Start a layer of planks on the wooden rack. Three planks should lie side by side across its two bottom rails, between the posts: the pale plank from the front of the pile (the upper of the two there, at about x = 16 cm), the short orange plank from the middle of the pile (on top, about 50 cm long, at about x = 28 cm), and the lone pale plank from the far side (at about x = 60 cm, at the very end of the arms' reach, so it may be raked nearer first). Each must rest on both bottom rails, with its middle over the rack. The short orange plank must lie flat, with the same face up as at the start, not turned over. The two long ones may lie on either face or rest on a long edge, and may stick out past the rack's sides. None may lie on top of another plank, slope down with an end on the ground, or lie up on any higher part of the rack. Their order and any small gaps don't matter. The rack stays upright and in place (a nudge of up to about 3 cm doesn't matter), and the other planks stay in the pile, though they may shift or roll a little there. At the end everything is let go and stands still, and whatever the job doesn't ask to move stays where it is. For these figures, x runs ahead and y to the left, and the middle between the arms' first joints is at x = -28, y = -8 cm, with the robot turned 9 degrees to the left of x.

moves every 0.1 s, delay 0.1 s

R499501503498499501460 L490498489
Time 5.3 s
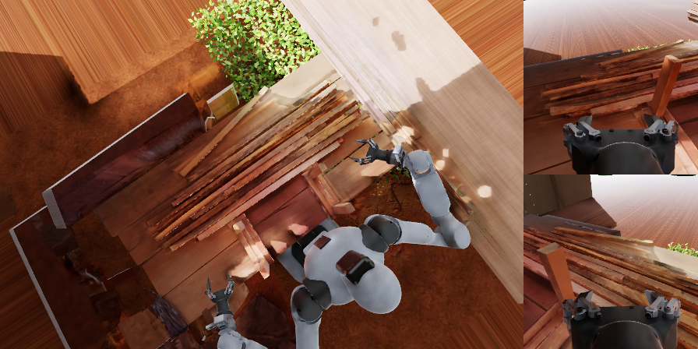C583 R608820321425557534542500591090e703793219 L446821174472558576594499535090e545788071

R498502506497498502460 L481497477
R498502506497498502465e506478513 L479497477e493477496
R496502510495496503484e507470523 L479497476e492474496
R496506515493494502493 L478498473
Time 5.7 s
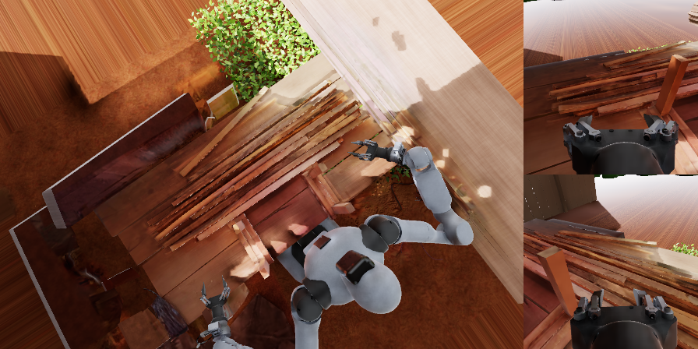C583 R606820324422555528538506593049e704789225 L440820167473558577594499534090e542784070

R498505516494496502500 L480498476
R496504518492496503500 L480497477
R492503521490494504500e498477546 L478496474e488485499
R494503521493495503500e497476540 L479497477e489484499
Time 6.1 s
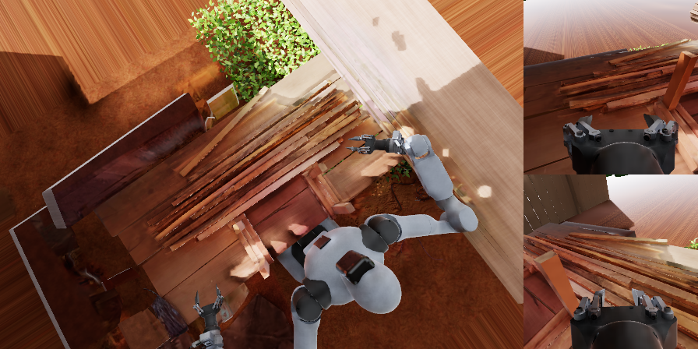C583 R603821330417554515529518594047e704782239 L432818157473558577594499534090e538779070

R496504524493495502500 L480498476
R493500526492494503500 L480497477
R492500526492495502500 L479496476
R495500522494497501500 L484497481
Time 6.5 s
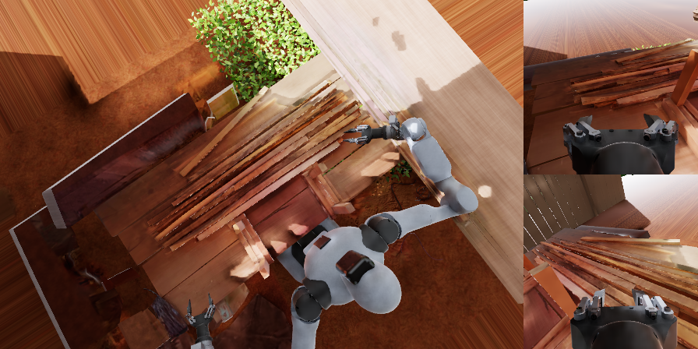C583 R600821339414552503520528594047e701776256 L424817148473558576594499534090e533775070

R496499518496498501500 L488498485
R496499515497498501500e491490522 L490499489
R497499512497498500500e492490518 L492499491
R498499509 L493498493
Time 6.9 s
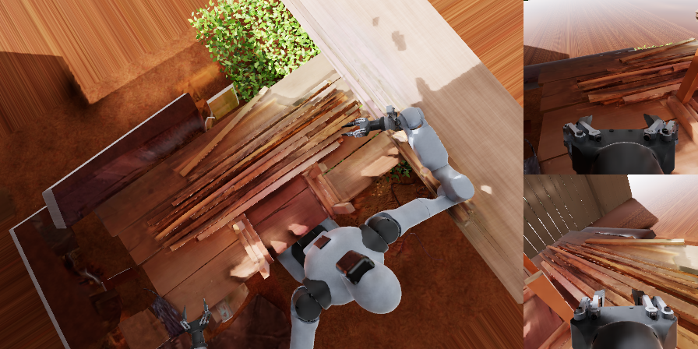C583 R598820345414551497516533593047e697773266 L420817144472558576594499535090e530775070

R498498508498499500500 L495499494
R498499506 L496499495
R498499506 L496499495
R499499505499499501500 L496499496
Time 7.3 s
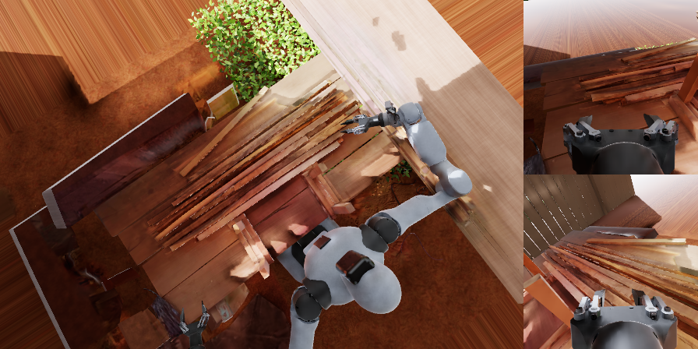C583 R597820348414551496516534593047e695772270 L419817142472558576594499535090e529774070

R498499504 L497499496
R498500505498500500500 L497500496
R499501502 L498500498
Le499495500
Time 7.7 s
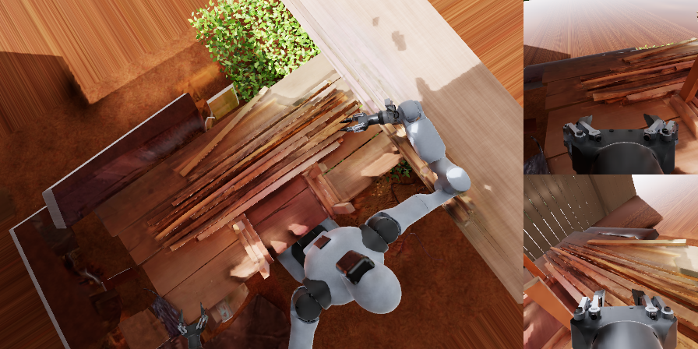C583 R596819349414550494515536592047e694772272 L418816140472558576594499535090e528774070

Le500495500
hold
hold
hold
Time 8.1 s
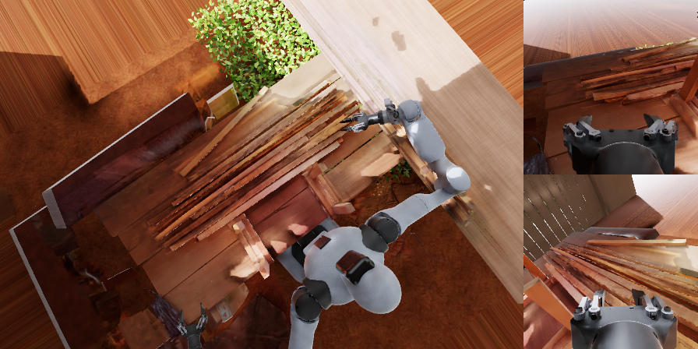C583 R596819349414550494515536592047e693772274 L418816140472558576594499535090e528773070

hold
R495501499500499500500e498500503
R480503497501496500500e493499511
R459505494502493499500e486498521
R439508488502490499500e478497530
R423509478503487498500e471495537
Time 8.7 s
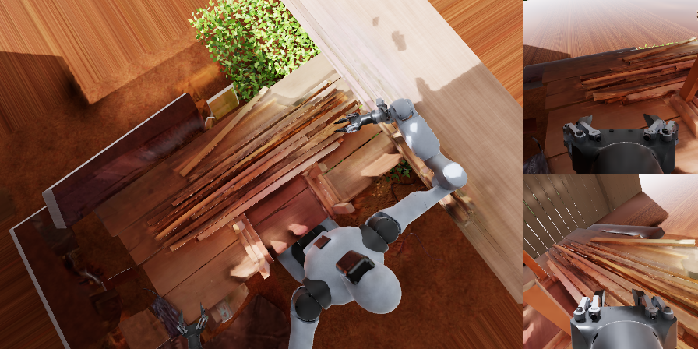C583 R582821347415551488508535593047e687771281 L418816140472559576594499535090e528773070

R413513468504485497500e463492541
R406513458505483497500e455487543
R406515448506481495500e447481544
R410517438507481494500e440477540
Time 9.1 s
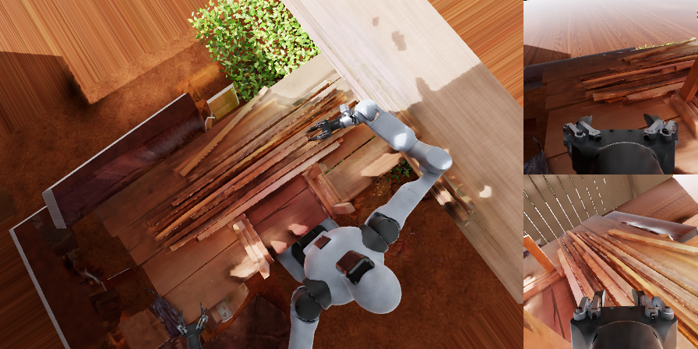C583 R546828332422557473488529595047e670766297 L418816140472559576594499535090e528773070

R418520430508481493500e436473535
R430524425509481492500e432468528
R443527425511482492500e429465520
R458531429512483491500e430463511
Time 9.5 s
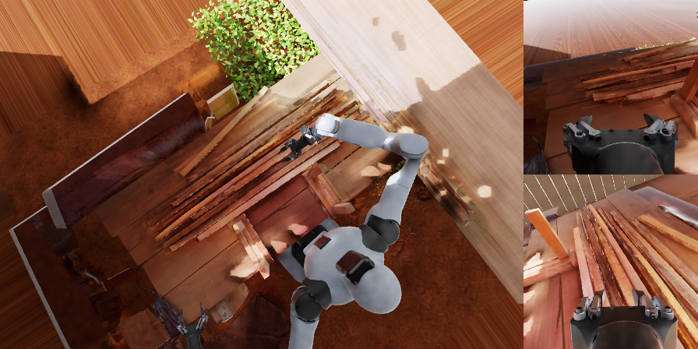C583 R516837305437569464467519593047e643754308 L418816140472559576594499535090e528773070

R472533435513485490500e431462503
R483534445513487490500e435463496
R494533454513488491500e440466490
R501530466513490492500e447469486
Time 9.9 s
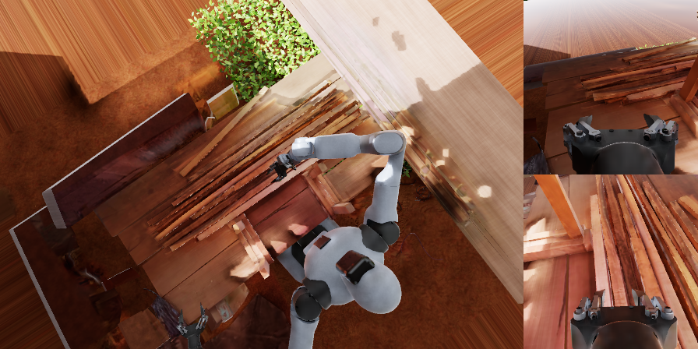C583 R507851282454582467452508587047e617740308 L418816140472559576594499535090e528773070

R506526476512492493500e456473484
R507521484510493494500e464479484
R507515490508495495500e474485487
R504508496505497498500e486491492
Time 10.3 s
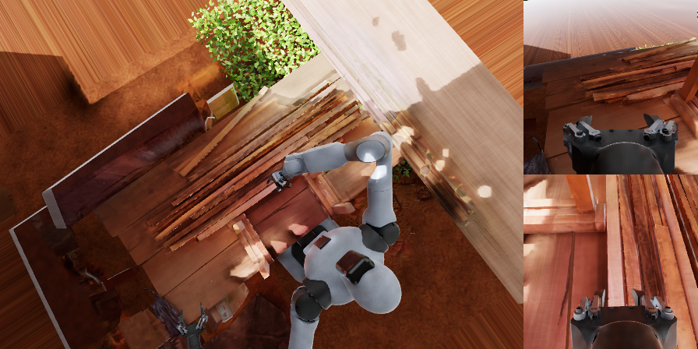C583 R509860275464590476444500583047e602732303 L418816140472559576594499535090e528773070

R502502499e495495496
hold
hold
hold
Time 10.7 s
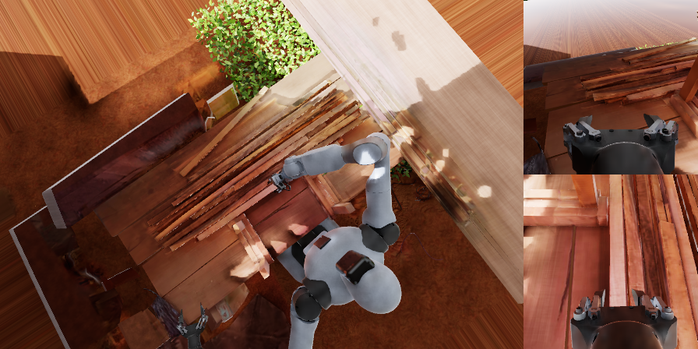C583 R510860275465591477443499582047e599731302 L418816140472559576594499535090e528773070

hold
R499510498
R498520498
R500525497
R499521500
R499517501
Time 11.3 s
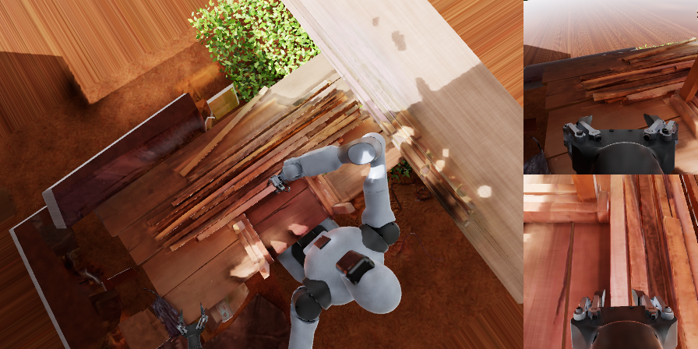C583 R509868273465591477443499582047e596734303 L418816140472559576594499535090e528773070

R500515501
R500512501
R500509500
R499507501
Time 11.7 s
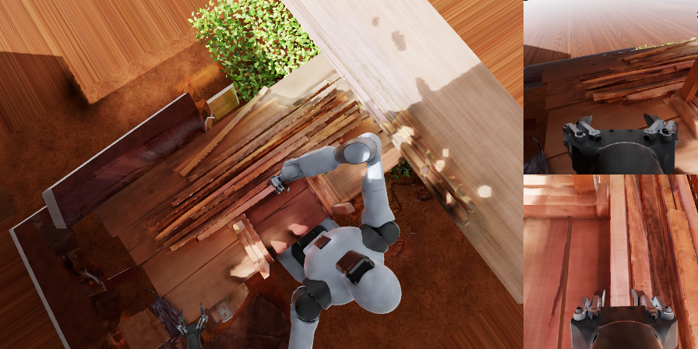C583 R509873273465591477444499583047e594737304 L418816140472559576594499535090e528773070

R500507501
R500506501
R500506501
R499506501
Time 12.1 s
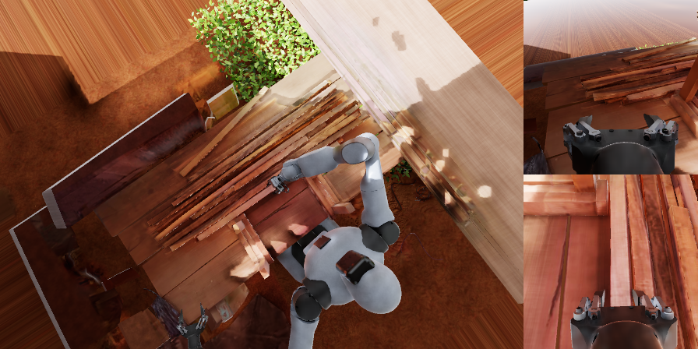C583 R509875273465591477444499583047e593739304 L418816140472559576594499535090e528773070

R500505501
R500503501
hold
hold
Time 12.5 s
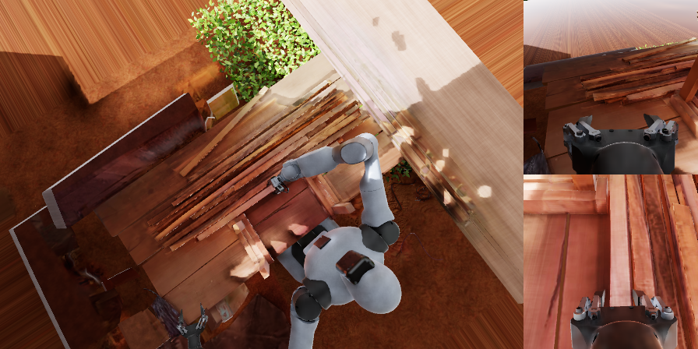C583 R509876273465591477444499583047e593740304 L418816140472559576594499535090e528773070

hold
R500501501500501500460
R500500501500501500460
R501500499500500500463
R501500498499500500464
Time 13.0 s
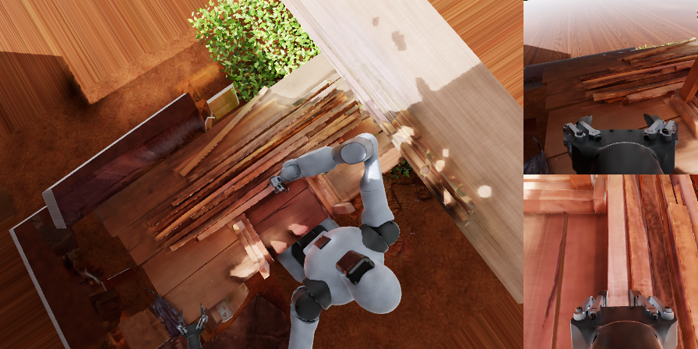C583 R509876274464591478444498583036e593740304 L418816140472559576594499535090e528773070

R501500498499500500464
R501500499500500500464
R500494500
R500487500
R497474503
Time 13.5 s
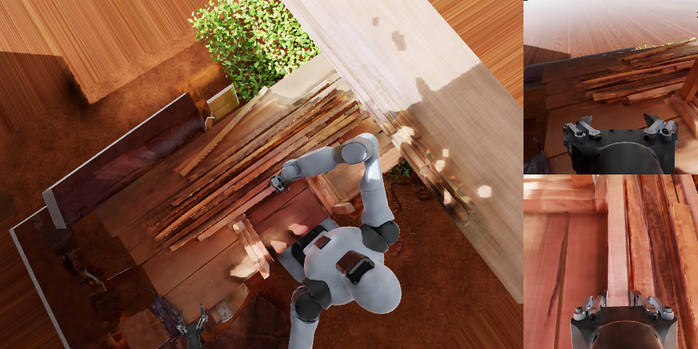C583 R511875273466591477444500583036e594738304 L418816140472559576594499535090e528773070

R493463506
R488456509
R486453511
R488468509
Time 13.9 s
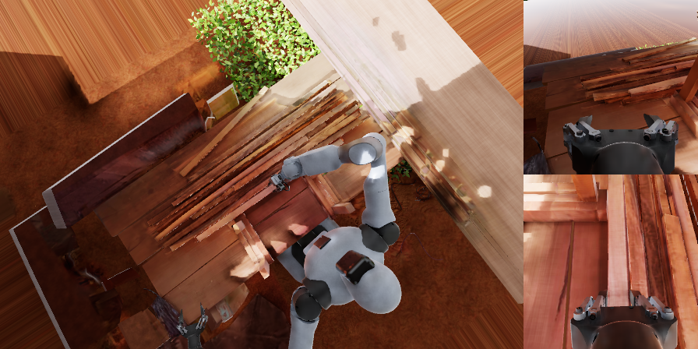C583 R510861275467591476443501582036e597732302 L418816140472559576594499535090e528773070

R490484507
R494495503
R495496502
R495496502
R496496501
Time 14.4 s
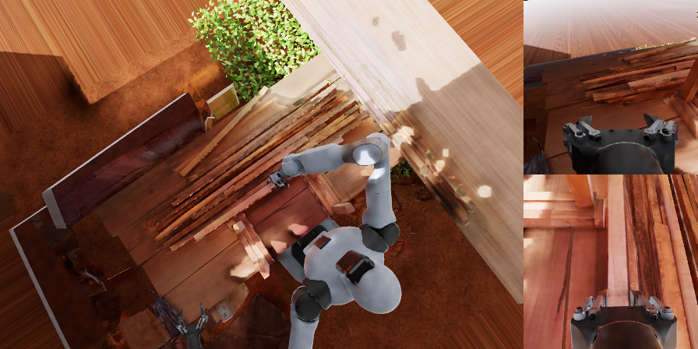C583 R508858277465591477444499583036e599729301 L418816140472559576594499535090e528773070

R496497501
R497498501
R498499501
hold
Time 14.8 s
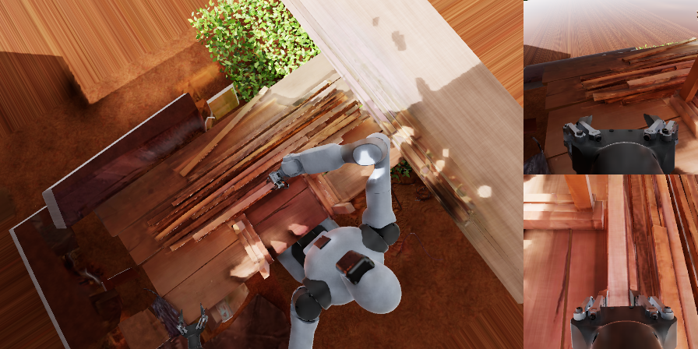C583 R508858277465591477444499583036e599728301 L418816140472559576594499535090e528773070

hold
R499489500
R499480499
R498463498
R499454497
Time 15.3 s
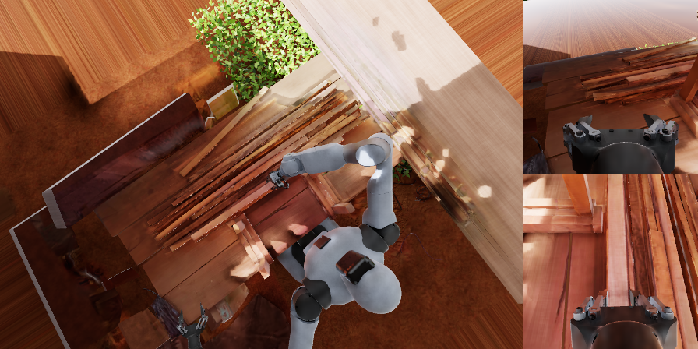C583 R507850277465591477444499583036e602724299 L418816140472559576594499535090e528773070

R496445499500499500490
R496444499
R496444500
R496443500500499501490e509469474
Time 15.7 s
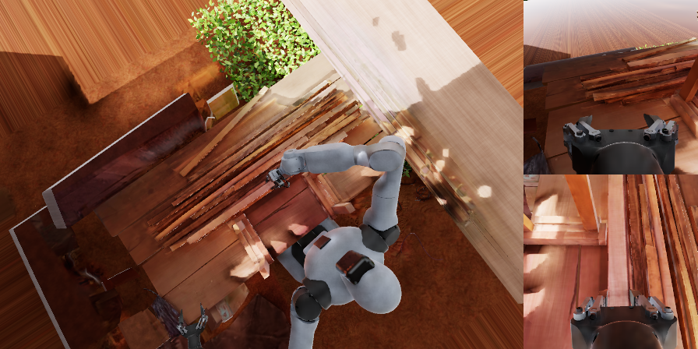C583 R506828276465591477443500582036e608714292 L418816140472559576594499535090e528773070

R496443499e507468470
R497444501
R505450492
R511454480
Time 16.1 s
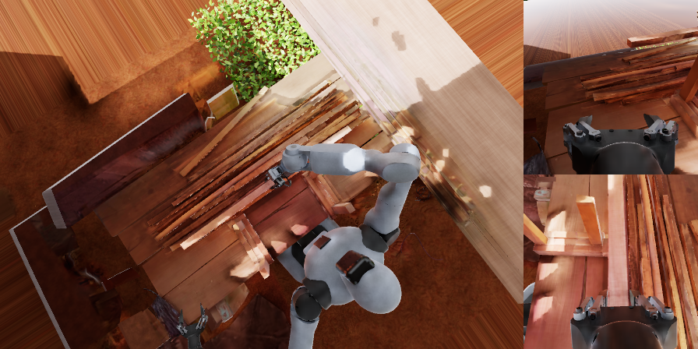C583 R506806274465591477443499582036e613703282 L418816140472559576594499535090e528773070

R517470470e516474466
R520486469e513476465
R523496472501499498490
R523500473
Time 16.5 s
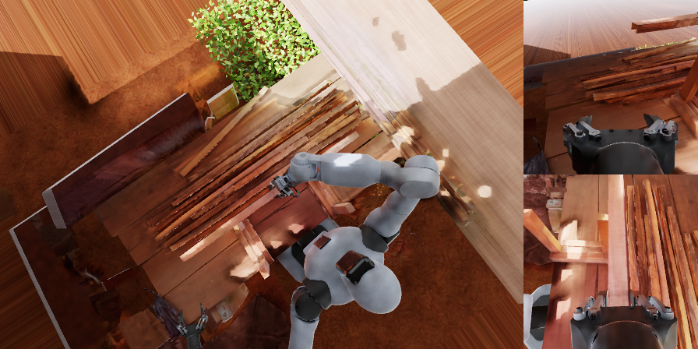C583 R512797261465590476442499581036e620695271 L418816140472558576594499535090e528773070

R522500471e515487474
R523501469e515486469
R515503484
R515505484
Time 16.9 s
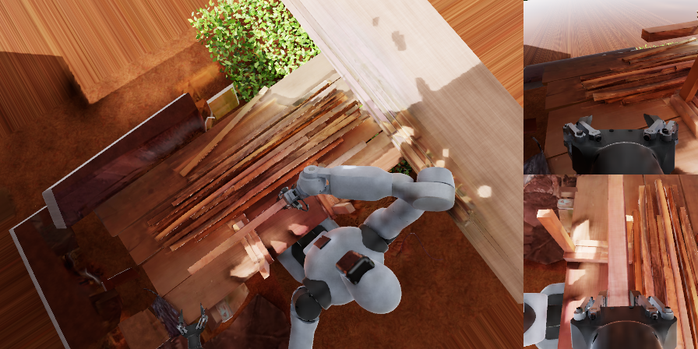C583 R520797250465591475441499581036e626691262 L418816140472558576594499535090e528773070

R518505478
R523505469e516492473
R521512471e510492474
R520519476
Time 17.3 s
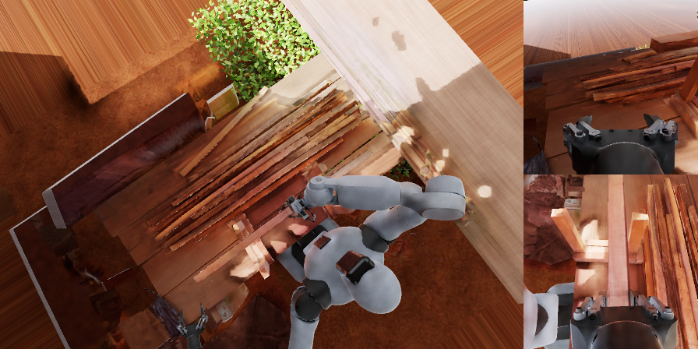C583 R526798239465590476441499581036e630689256 L418816140472558576594499535090e528773070

R521523477
R517528479
R513534485
R513537487
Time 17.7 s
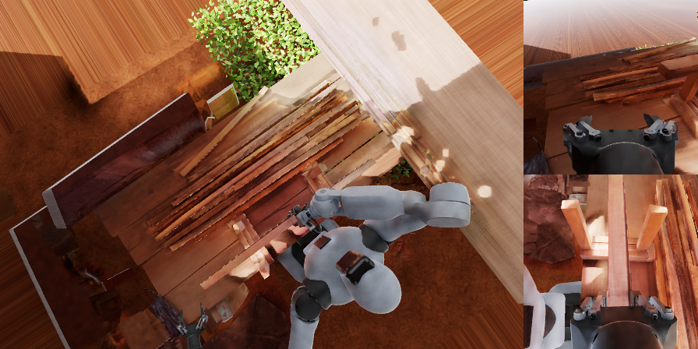C583 R531809232464590476442498581036e630688253 L418816140472558576594499535090e528773070

R512538489
R510538491e476507525
R509539492e473511532
R507524493
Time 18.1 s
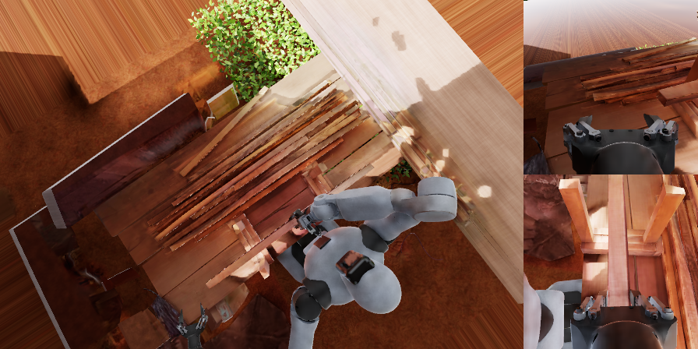C583 R534823229464590477442498582036e621689258 L418816140472558576594499535090e528773070

R508524493
R506531494
R510539492e466519533
R509526495e482519533
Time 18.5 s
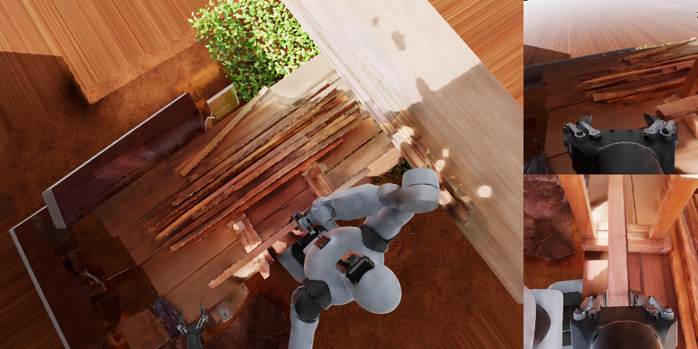C583 R536834227464591477442497581036e611693265 L418816140472558576594499535090e528773070

R508524492
R506530493
R511539491e463530531
R510526494e481528532
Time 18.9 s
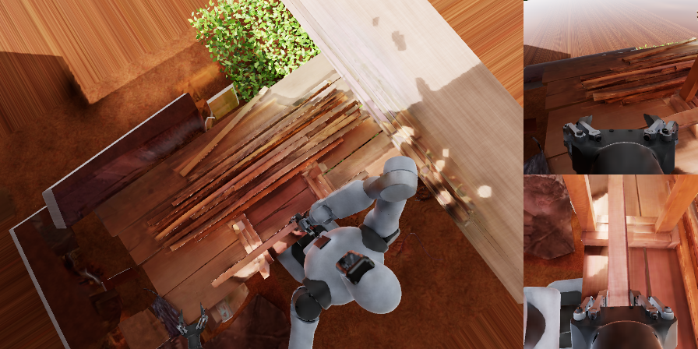C583 R537845225464591477442497581036e600700275 L418816140472558576594499535090e528773070

R508524492
R504530494
R508537495e470541529
R508526497e487538531
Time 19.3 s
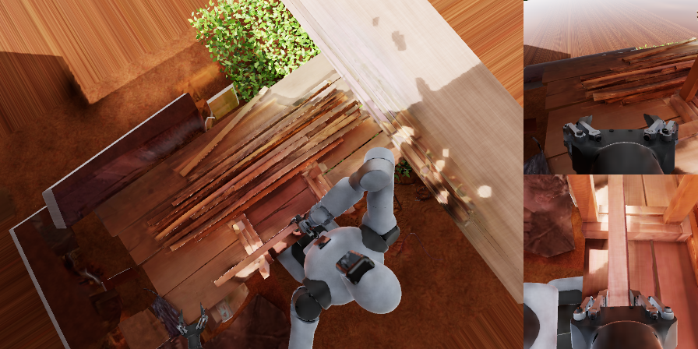C583 R539856223465591477441498581036e591711284 L418816140472558576594499535090e528773070

R505520496
R502518497
R503519499e493530519
R504517499e499531522
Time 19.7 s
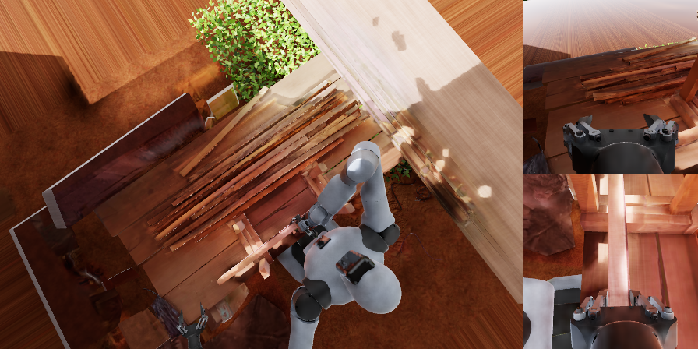C583 R539863223465591477442498581036e586722292 L418816140472558576594499535090e528773070

R503513497
R502510497
R502508499e502519512
R503508499e505520514
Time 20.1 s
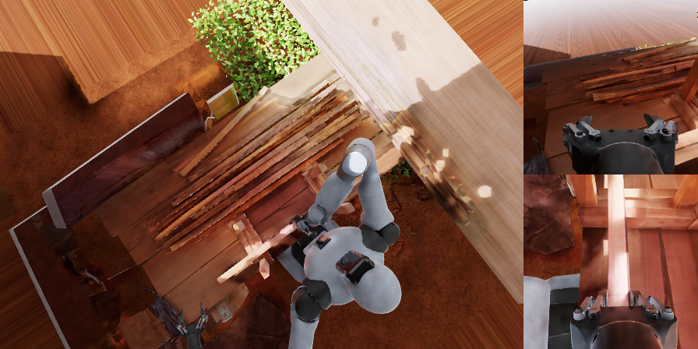C583 R539867223465591477442499581036e586730297 L418816140472558576594499535090e528773070

R503505498
R502504497
R503505498
R503507498e503516509
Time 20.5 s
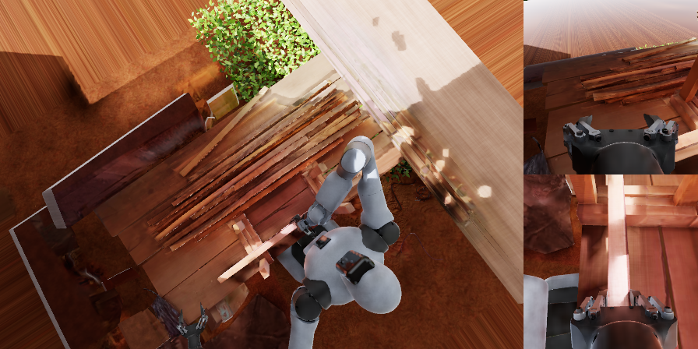C583 R539868222465591476442499582036e587735300 L418816140472558576594499535090e528773070

R503506499e506517511
R503503498
R502501498
R502501498
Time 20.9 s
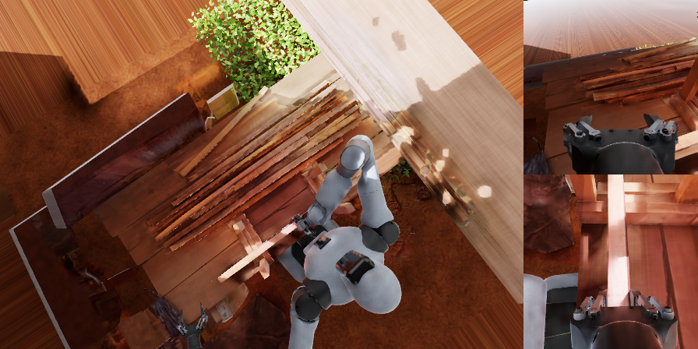C583 R539869222465591476442499582036e588738302 L418816140472558576594499535090e528773070

R503501498
R503501498
R502501499
R502501499
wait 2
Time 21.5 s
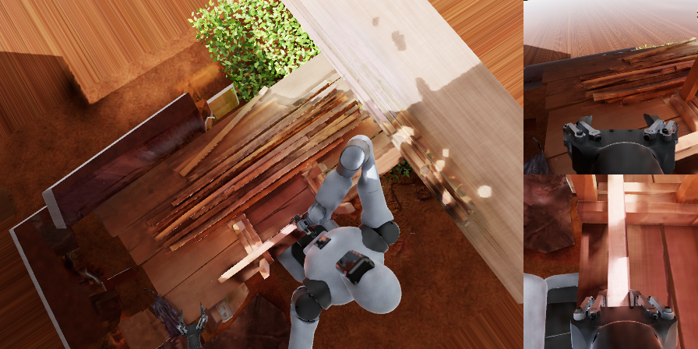C583 R539870222465591476442499581036e588738302 L418816140472558576594499535090e528773070

hold
hold
R500500500500500500514
R500500500500500500510
R500500500500500500509
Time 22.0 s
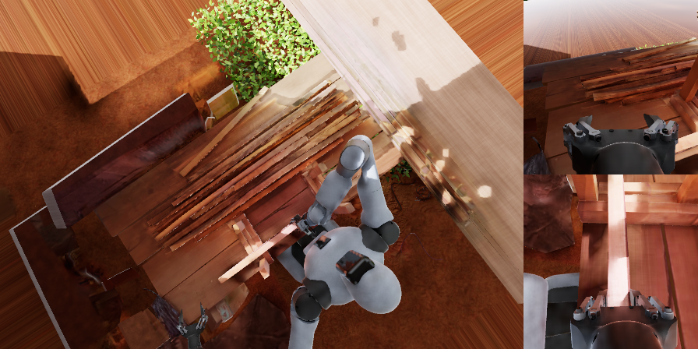C583 R540870222465591476442499581043e588738302 L418816140472558576594499535090e528773070

hold
hold
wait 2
R500491500
R500483500
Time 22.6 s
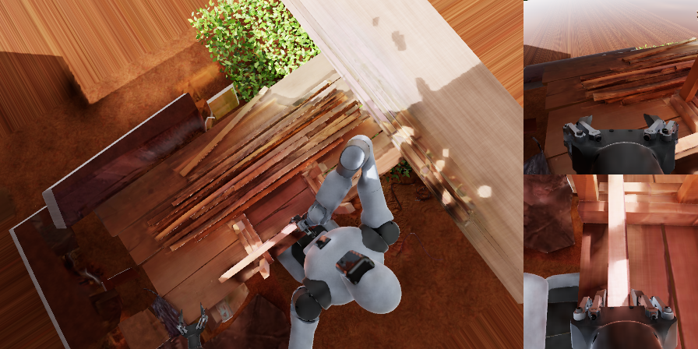C583 R539869222465591476442499581044e590736301 L418816140472558576594499535090e528773070

R499468502
R498458504
R496471503
R498490501
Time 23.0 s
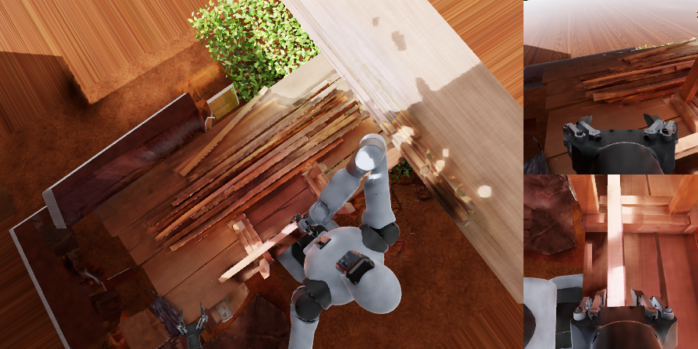C583 R538856223465590476442499581044e597728300 L418816140472558576594499535090e528773070

R502500499
R502500499
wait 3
R496500502e500500500
R484501508498501501500e500502501
R467501519497503503500e501504502
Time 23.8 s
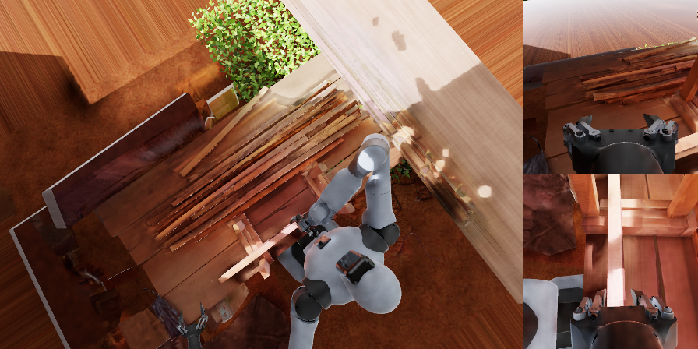C583 R537856223465590474441500581044e598727300 L418816140472558576594499535090e528773070

R454503532497504504500e502506504
R446503545496504505500e503508505
R443503559497503505500e504509506
R445504575499503504500e504509506
